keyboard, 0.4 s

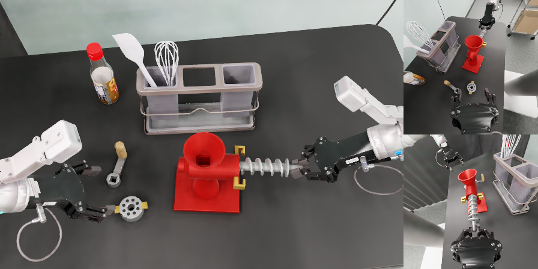R 174 730 341, -85 51 -10, 5 27 96, 12. L -171 687 281, 65 69 31, 42 0 -91, 69. Camera 841, 0 87 49, 100 0 0

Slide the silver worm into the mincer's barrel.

R> a27 f1 w1 x12
